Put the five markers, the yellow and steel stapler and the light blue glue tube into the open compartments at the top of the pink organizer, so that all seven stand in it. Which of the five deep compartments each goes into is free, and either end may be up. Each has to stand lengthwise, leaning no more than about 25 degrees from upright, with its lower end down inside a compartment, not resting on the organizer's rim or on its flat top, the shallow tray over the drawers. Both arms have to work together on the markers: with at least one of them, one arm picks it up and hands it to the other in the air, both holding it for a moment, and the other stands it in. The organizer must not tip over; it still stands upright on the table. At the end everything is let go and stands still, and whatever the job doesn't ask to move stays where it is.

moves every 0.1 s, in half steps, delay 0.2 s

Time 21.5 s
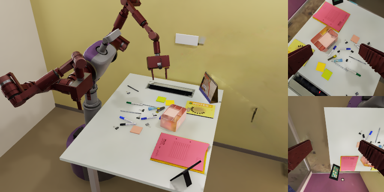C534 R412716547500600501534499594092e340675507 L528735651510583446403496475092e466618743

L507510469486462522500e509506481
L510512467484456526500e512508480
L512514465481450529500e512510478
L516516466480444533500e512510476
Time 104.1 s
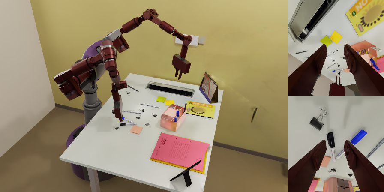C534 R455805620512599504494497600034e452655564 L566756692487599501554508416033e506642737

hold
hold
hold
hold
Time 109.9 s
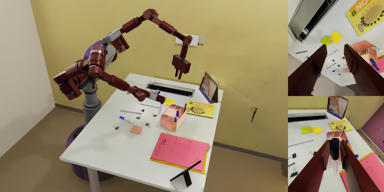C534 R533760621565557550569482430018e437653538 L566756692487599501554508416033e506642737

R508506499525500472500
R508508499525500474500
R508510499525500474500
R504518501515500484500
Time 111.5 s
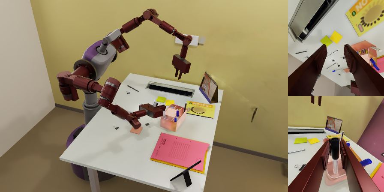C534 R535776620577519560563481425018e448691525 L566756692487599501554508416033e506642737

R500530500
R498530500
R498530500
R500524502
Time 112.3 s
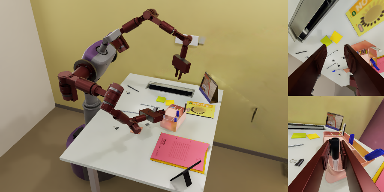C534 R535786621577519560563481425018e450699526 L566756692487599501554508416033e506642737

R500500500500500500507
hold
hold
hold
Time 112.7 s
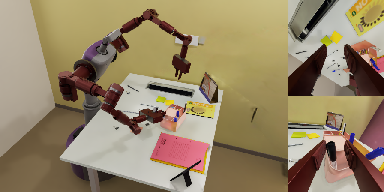C534 R535787621577519560563481425034e451700526 L566756692487599501554508416033e506642737

R500488502
R497476506
R497470506
R497472504
R497472504
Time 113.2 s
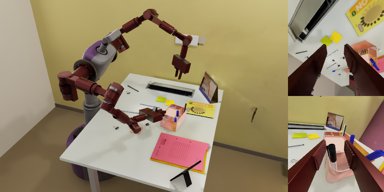C534 R535785621577520560564481425034e450698526 L566756692487599501554508416033e506642737

R497476504
R495482503503502509500
R491488503503502519500
R486484502506502527500
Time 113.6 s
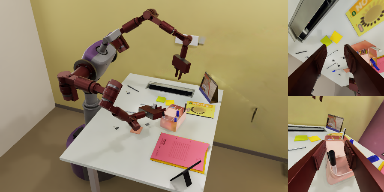C534 R534780622577521560564481425034e449693526 L566756692487599501554508416033e506642737

R484480499507502534500
R482478499507502534500
R482478501507502534500
R482478501506500536500
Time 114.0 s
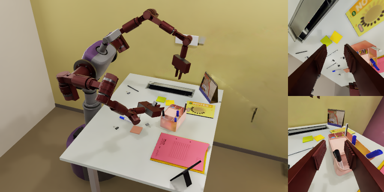C534 R531777622572534560564499424034e445683524 L566756692487599501554508416033e506642737

R484476501506500536500
R484478499507502534500e451536443
R482478499508502534500e453566439
R480480501510504538500
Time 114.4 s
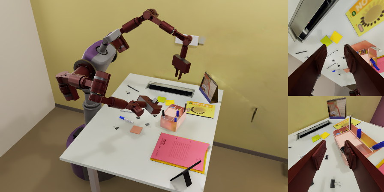C534 R527772623561549562561519423035e437680519 L566756692487599501554508416033e506642737

R484480497507502534500
R482480501508502536500e490520488
R482480501508504536500
R490488500505502519500
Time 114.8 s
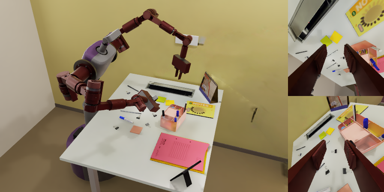C534 R522769624547561564552540424035e431688511 L566756692487599501554508416033e506642737

R496496501
hold
hold
hold
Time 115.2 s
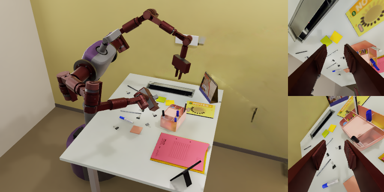C534 R520767624541564565546548425035e431689511 L566756692487599501554508416033e506642737

R498504502500500502500e504500503
R493512505499500508500e507502505
R484522510499502516500e513506508
R473532516500504522500e518510511
R464542520497504530500e524512514
R458550521496506536500e529516519
R452552520494508537500e531518521
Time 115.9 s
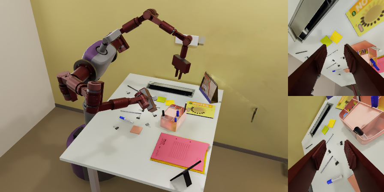C534 R516772625533569564536553424035e433690512 L566756692487599501554508416033e506642737

R446556517491512541500e533520524
R445556515488514545500e536522526
R441556510486514544500e536524528
R440554508483516544500e535526530
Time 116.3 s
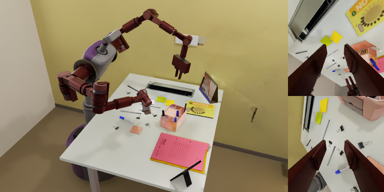C534 R505783629515580558513557419035e440694517 L566756692487599501554508416033e506642737

R440552504479520543500e535528532
R443546501477520539500e533528532
R446540497476520536500e531526532
R448534493474522532500e529526531
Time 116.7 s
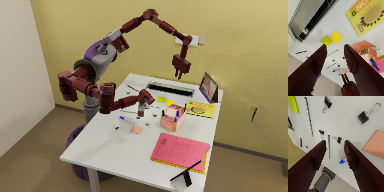C534 R493794630495589545483544412035e448700524 L566756692487599501554508416033e506642737

R455528492475522528500e525526531
R459524491475520526500e523524530
R465520492476518522500e522522528
R471516493479514517500e518520523
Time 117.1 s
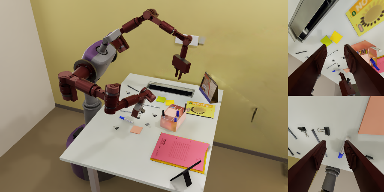C534 R482801628479593530460520411035e453705530 L566756692487599501554508416033e506642737

R477510494484512511500e513516518
R485506495488510508500e508510513
R492504497493504505500e507506509
Re503502505
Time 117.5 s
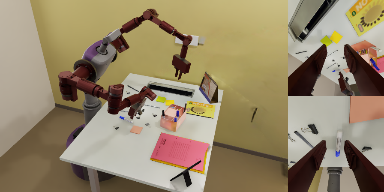C534 R477804626471594520449502414035e457708534 L566756692487599501554508416033e506642737

hold
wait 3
R499512496
R499522492500502500500
R499516494
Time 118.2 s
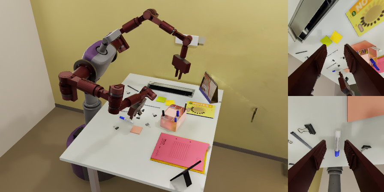C534 R476804626470594518448500414035e457709535 L566756692487599501554508416033e506642737

R498518498
R500524498500502500500
R500528498
R498526498
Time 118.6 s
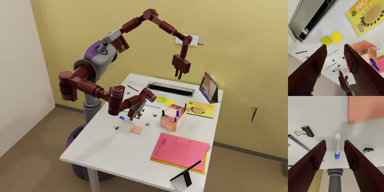C534 R476808626470594519447500415035e457711535 L566756692487599501554508416033e506642737

R498522498
R500518498500502500500
R500514498
R500510500
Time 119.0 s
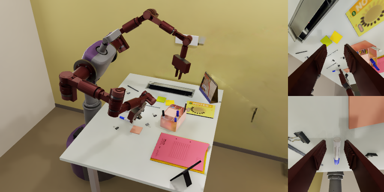C534 R476813625471594519446500416035e457714535 L566756692487599501554508416033e506642737

R500506500500500500466
R500502500500500500466
R500500500500500500487
R500500500500500500488
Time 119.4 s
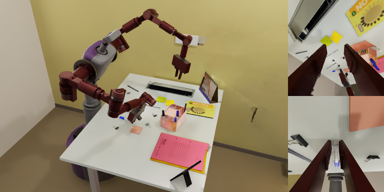C534 R476815625471594519446500416014e457715535 L566756692487599501554508416033e506642737

R500500500500500500488
hold
R500488500
R500476500
R500472500
R500472500
R500470500
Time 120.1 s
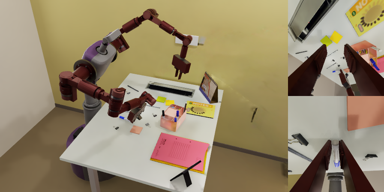C534 R476813624471594518446500416014e457714535 L566756692487599501554508416033e506642737

R500478500
R500492500
hold
hold
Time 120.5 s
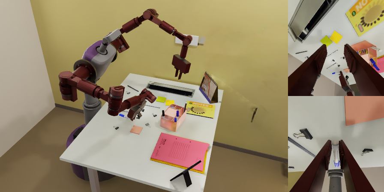C534 R476808624471594518446500416014e456711534 L566756692487599501554508416033e506642737

hold
R521492495497498493490e502490502
R576468482490494474490e505470507
R642430465482490452490e506444513
R690384455476490437490e505422517
R711340452471490428490e502412523
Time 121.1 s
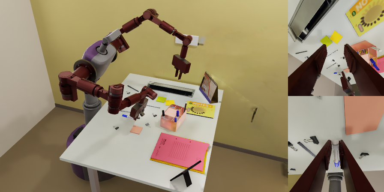C534 R487803621482598513448502414014e457706535 L566756692487599501554508416033e506642737

R704306455470492426490e498410524
R674294464473496431490e494416523
R626318475479500446490e493432519
R571380486487500467490e494458513
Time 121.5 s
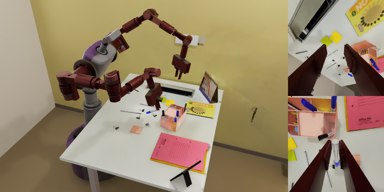C534 R529769612533594493457509410014e457690539 L566756692487599501554508416033e506642737

R525452494496500487490e497484504
R504492499
hold
hold
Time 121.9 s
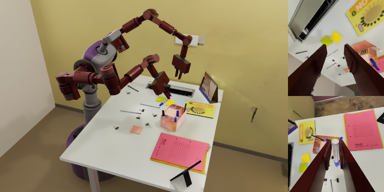C534 R543747610552584487459511409013e456681542 L566756692487599501554508416033e506642737

hold
R503510496496500489504
R507518495491500478500
R507524493489498472500
R507524493489498470500
R507524493489500472500
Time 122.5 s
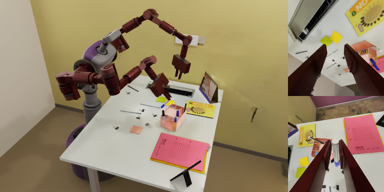C534 R544750609561578483460512409014e456682542 L566756692487599501554508416033e506642737

R509526493487500471500
R507526497489498472500
R505526497490498474500
R505524495490500478500
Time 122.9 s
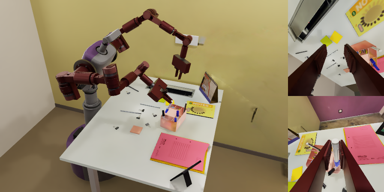C534 R546755607576561477462513408014e457683543 L566756692487599501554508416033e506642737

R502526498492500485500
R502528500496498489500
R502528500
R500528500
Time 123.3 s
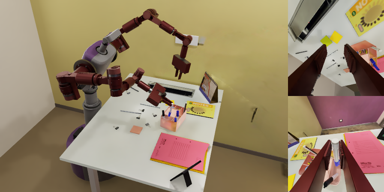C534 R547760606584548474464513407013e460687545 L566756692487599501554508416033e506642737

R500528500
R500530500
R500530500
R500530500
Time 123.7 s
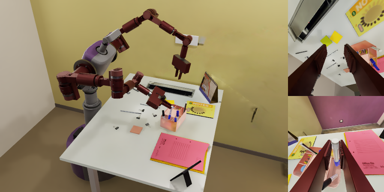C534 R546766606585546475465513407013e461691546 L566756692487599501554508416033e506642737

R500528500
R500528500
R500528500
R498530500
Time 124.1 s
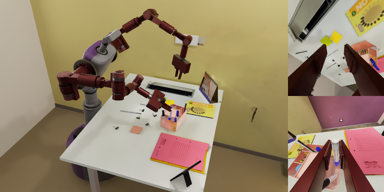C534 R547772606585546475465513407013e462695547 L566756692487599501554508416033e506642737

R500530502
R500530502
R500528500
R500528500
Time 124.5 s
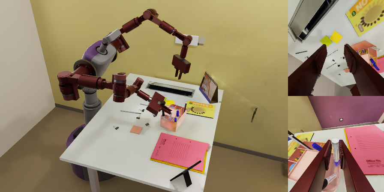C534 R546778606585546475465513407013e463699548 L566756692487599501554508416033e506642737

R500530500
R498524500
R500516500
R500512502
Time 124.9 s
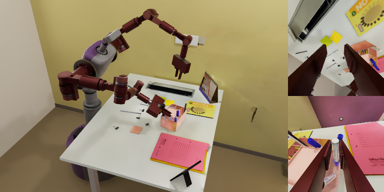C534 R546784606585546475465513407013e464702549 L566756692487599501554508416033e506642737

R500506500500500500516
R500502500500500500516
R500500500500500500506
hold
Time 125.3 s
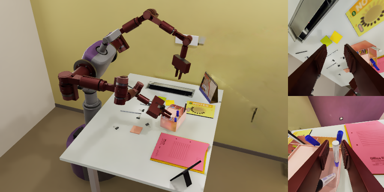C534 R546786606585546475465513407026e464704549 L566756692487599501554508416033e506642737

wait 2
R500488498
R503476496
R505472493
R503472494
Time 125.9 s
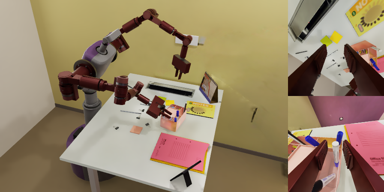C534 R547785606585546475465512407029e464703549 L566756692487599501554508416033e506642737

R503472494
R503476494
R500484498503502509500
R496488501506502515500
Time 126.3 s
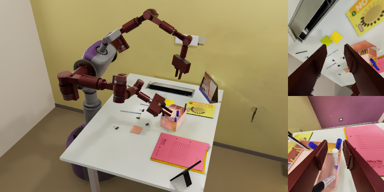C534 R547779605585546474465512407029e463699547 L566756692487599501554508416033e506642737

R493486503510500524500
R492484501513500533500
R492478501514502535500
R489480502514500537500
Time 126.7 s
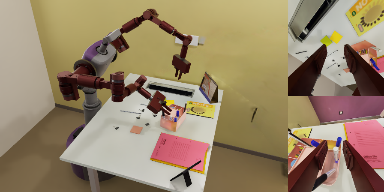C534 R545777606577560477464511407029e461695544 L566756692487599501554508416033e506642737

R496488501509500520500
R500496500
hold
hold
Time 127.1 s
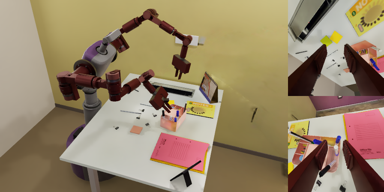C534 R545773605565574482461511409029e458691540 L566756692487599501554508416033e506642737

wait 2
R487480514500494502500e496488499
R455434549497476506500e485458493
R417388581493456507500e470428487
R391370591487444504500e458414485
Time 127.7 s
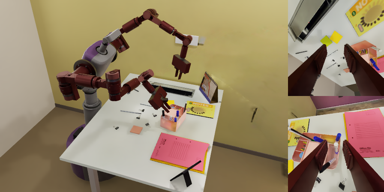C534 R542771608564575484465510407029e457688540 L566756692487599501554508416033e506642737

R388386576486448502500e458420487
R419426545490466500500e469448491
R467470517496486499500e487478496
R493494503
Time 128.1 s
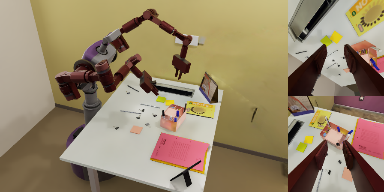C534 R521747626564577502501501400029e451674538 L566756692487599501554508416033e506642737

hold
hold
hold
hold
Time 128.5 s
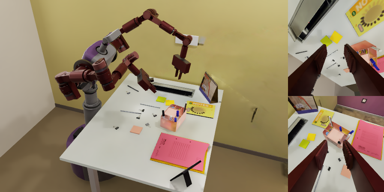C534 R518745627564576503505500400029e449672537 L566756692487599501554508416033e506642737

hold
hold
hold
hold
